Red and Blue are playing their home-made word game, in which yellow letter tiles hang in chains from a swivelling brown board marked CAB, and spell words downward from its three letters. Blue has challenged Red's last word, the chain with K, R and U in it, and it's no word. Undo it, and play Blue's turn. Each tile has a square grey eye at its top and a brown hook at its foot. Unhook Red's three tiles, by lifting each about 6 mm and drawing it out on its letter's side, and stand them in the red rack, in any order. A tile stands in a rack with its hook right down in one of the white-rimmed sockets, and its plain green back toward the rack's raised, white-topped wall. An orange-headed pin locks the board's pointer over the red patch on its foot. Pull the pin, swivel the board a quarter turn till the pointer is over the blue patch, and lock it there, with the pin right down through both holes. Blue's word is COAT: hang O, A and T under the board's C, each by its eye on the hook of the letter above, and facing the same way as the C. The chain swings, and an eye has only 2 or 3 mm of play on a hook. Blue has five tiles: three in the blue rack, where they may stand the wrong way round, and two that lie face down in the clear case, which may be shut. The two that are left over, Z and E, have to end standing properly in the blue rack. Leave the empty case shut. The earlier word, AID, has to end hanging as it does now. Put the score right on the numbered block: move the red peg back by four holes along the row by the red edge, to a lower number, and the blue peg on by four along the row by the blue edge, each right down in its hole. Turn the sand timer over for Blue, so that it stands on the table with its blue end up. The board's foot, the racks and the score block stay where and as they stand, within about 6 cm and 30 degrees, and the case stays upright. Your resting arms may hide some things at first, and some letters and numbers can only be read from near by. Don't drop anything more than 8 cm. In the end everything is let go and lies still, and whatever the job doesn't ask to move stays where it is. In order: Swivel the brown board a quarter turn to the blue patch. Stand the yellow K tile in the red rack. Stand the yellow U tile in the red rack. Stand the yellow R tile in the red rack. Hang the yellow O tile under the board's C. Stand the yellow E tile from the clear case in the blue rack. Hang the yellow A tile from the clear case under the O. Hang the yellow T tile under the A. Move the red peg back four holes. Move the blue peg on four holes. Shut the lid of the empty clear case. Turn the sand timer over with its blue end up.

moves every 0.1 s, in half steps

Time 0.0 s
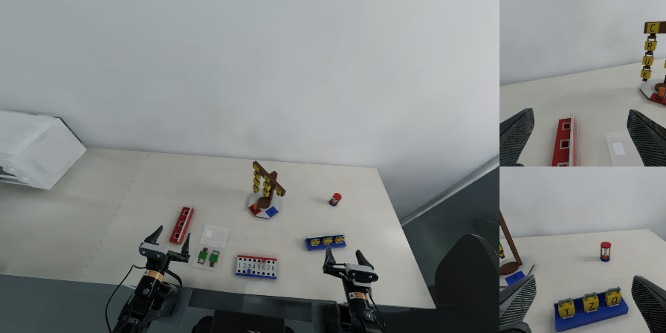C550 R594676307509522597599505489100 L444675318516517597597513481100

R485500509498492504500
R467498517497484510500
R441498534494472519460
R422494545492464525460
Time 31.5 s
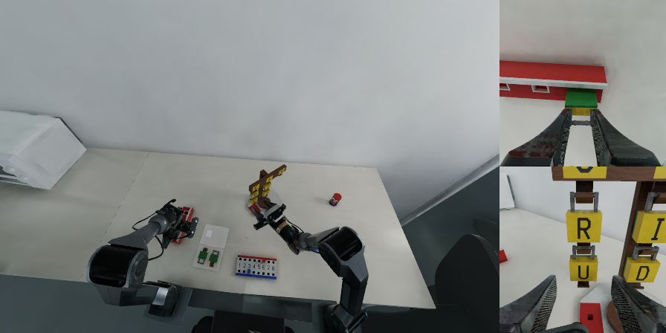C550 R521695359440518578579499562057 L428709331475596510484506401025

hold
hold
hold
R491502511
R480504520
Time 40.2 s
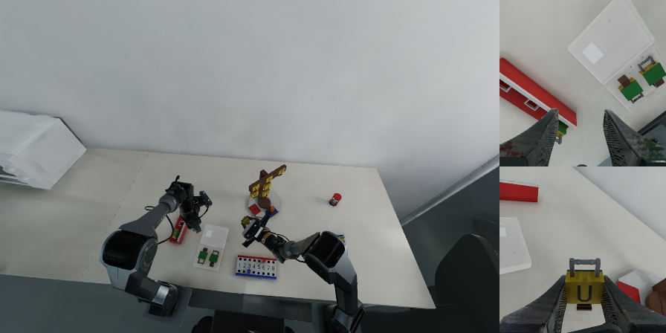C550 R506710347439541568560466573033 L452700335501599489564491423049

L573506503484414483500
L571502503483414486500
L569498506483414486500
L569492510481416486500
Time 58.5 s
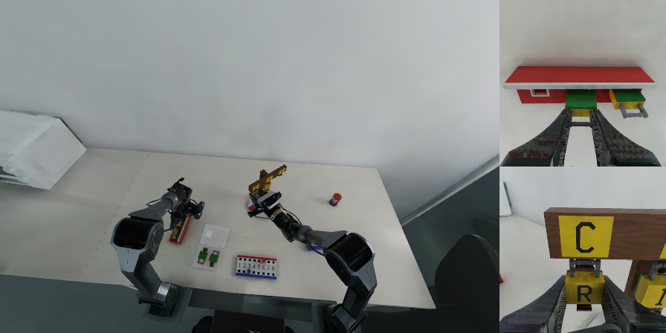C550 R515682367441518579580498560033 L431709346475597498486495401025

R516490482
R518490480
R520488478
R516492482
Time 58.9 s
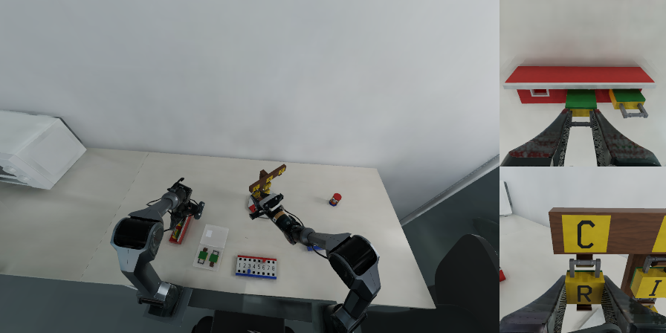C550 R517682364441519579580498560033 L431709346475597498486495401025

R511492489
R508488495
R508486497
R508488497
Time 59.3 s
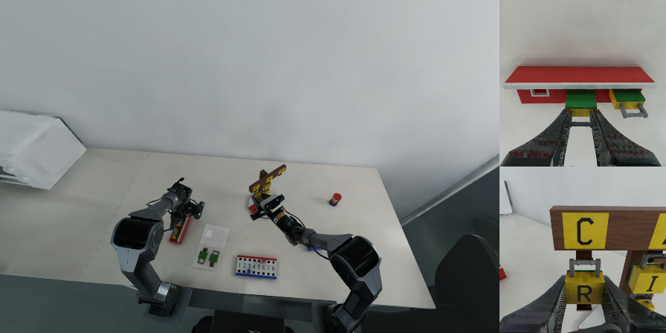C550 R517681364441519579580498560033 L431709346475597498486495401025

R506490497
R502494498
hold
hold
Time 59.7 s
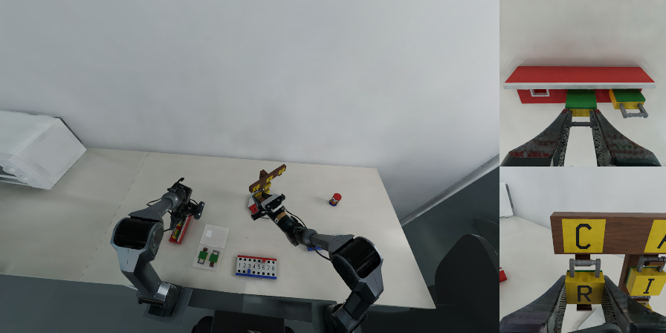C550 R518680363441517579580498561033 L431709346475597498486495401025

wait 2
R512502483 L498506500504502500490
R525504466 L498512498
R510538455500494482490 L498514496508502499490
R488570453501486466490 L500514498510500499490
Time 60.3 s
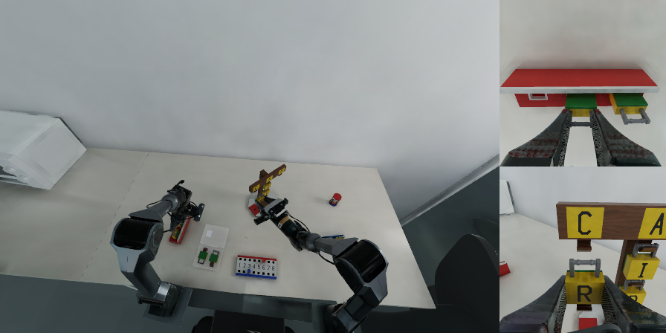C550 R521683358441520578579495561033 L431711345475597501485497401025

R454604464505478445490 L500508498508500499490
R431630472506472435490 L500506500
R433634476506472437490 L500506498500500500525
R446616481507478445490 L500504500498500500525
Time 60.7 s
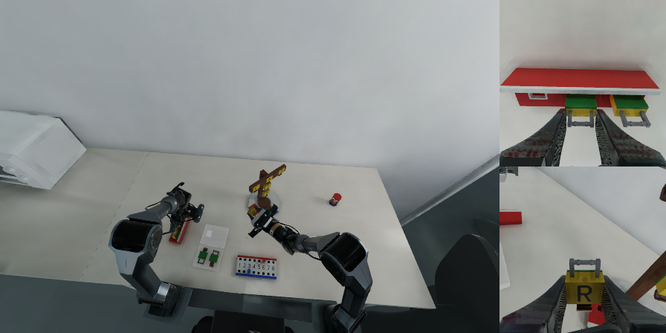C550 R511701353437536569563470572033 L431711345475597503485500401040

R467582487506486461490 L500490498498500500517
R477558492504490474490 L500476500
R488536497501496486490 L504456502
R492522499499498492490 L506440501
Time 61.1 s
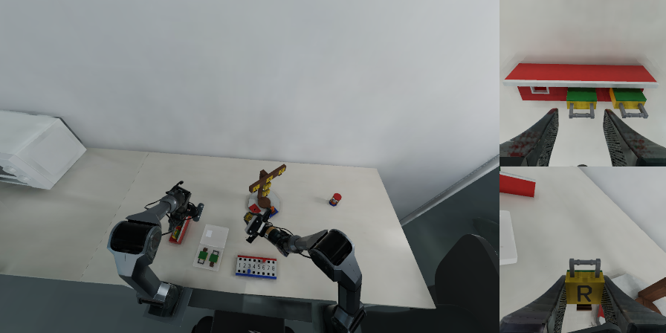C550 R508709351439542567554460574033 L430708345474596504485500401049

R494514501 L516428499502494496500
R494510501 L528420497501486492500
R496510500 L554440495500464482500
R496512500 L574464493502442474500
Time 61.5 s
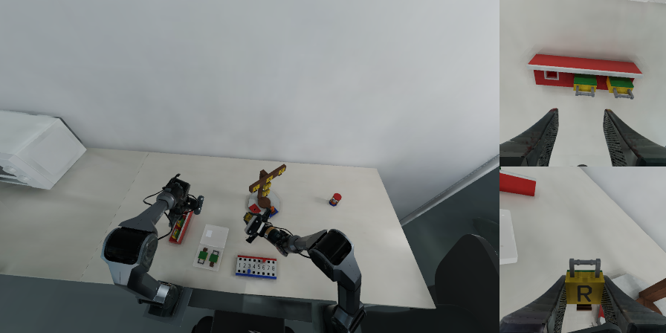C550 R508709351439542567553460575033 L434697346477597503496502400049

R496510500 L587488490499426468500
R498508500 L592502491497418468500
L592512491493416469500
L592516491489414471500
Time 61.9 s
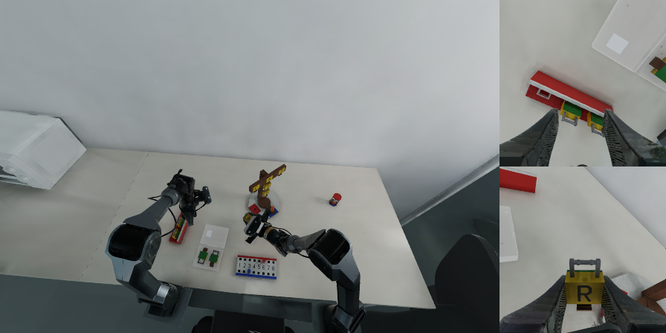C550 R508710351439544566553460575033 L447698345492600496539500408049

L590514492487414473500
L588512494485414473500
L584508494484416475500
L582506496482416476500
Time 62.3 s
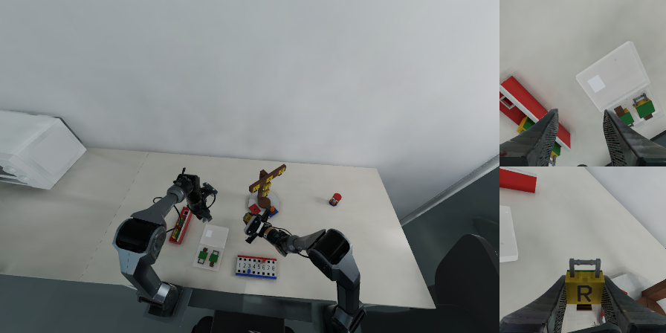C550 R508710351439544566553460575033 L459700344507599490576488436049

L578502497480416478500
L576498499478416478500
L575492503478416478500
L573488505476416476500
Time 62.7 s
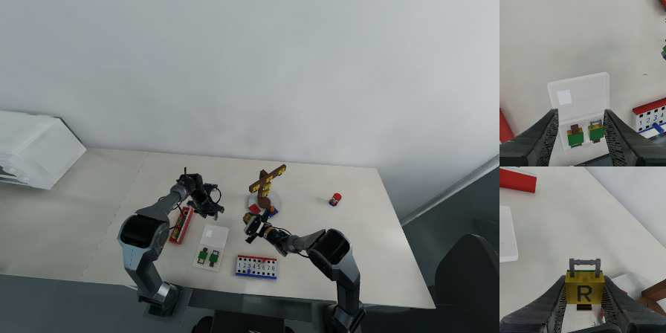C550 R508710351439544566553460575033 L470700344522597487595475479049

L573482509476418476500
L576480513477418474500
L580476517477418474500
L584474518475418472500
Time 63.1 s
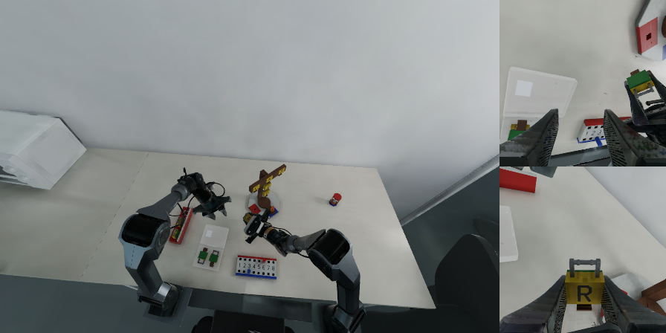C550 R508710351439544566553460575033 L481698345538592488590466526049

L586474518473420472500
L588474516473422470500
L582482513475434472500
L575488511478444476500
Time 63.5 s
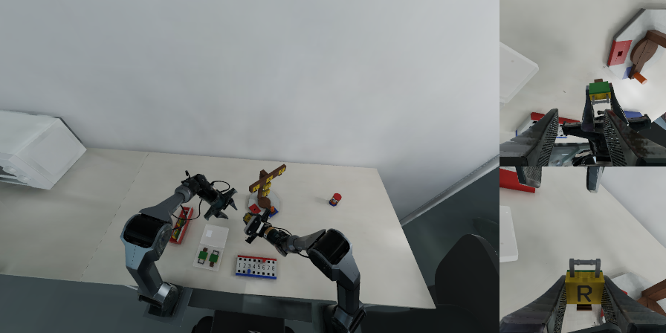C550 R508710351439544566553460575033 L493695348553585495567462564049

L561496508484460481500
L551506505489474487500
L532508503493486491500
L520504502495492494500
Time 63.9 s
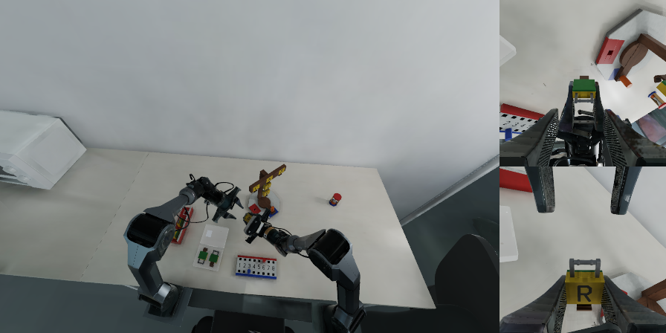C550 R508710351439544566553460575033 L499696349557582499555463575049

L512500503498496496500
L510498501
L510498501
L510498501
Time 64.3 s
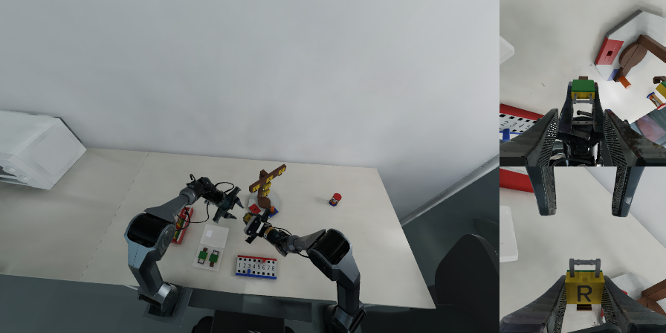C550 R508710351439544566553460575033 L499696349557582499555463575049

L510498503
L506498503
L504498502
L502496504
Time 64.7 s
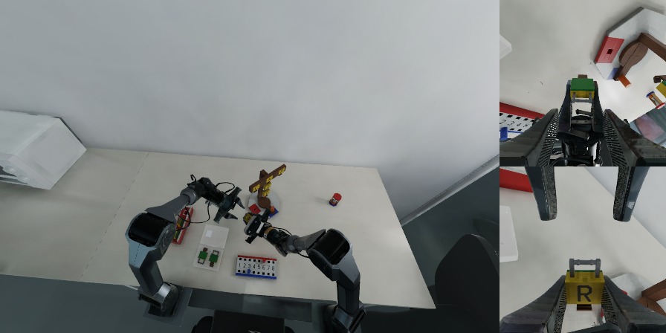C550 R508710351439544566553460575033 L500696349558581498554463576049

L500498504
L500498502
hold
hold
L506512501500500496500
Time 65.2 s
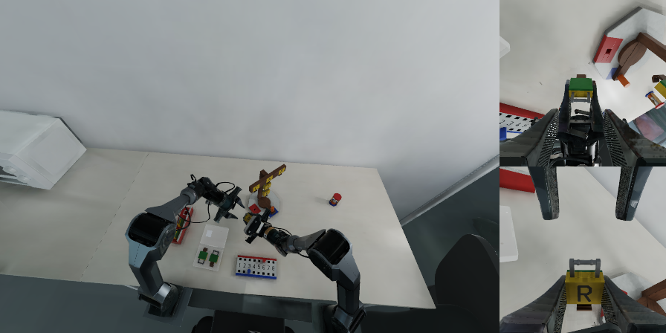C550 R508710351439544566553460575033 L500696349559581499554463576049

L514524501497502494500
L520532498497502494500
L520536496
L520534494
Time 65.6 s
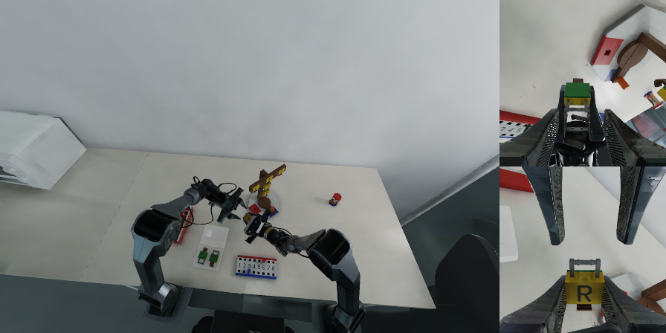C550 R508710351439544566553460575033 L503700350561579498552462576049

L520532494
L517530492
L515528493
L509520493
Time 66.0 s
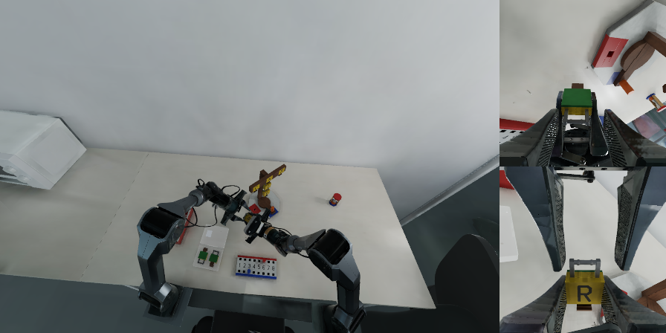C550 R508710351439544566553460575033 L507704350561579498552461576049

L503512494
L499506494
L497506492
L497506492
L497504494
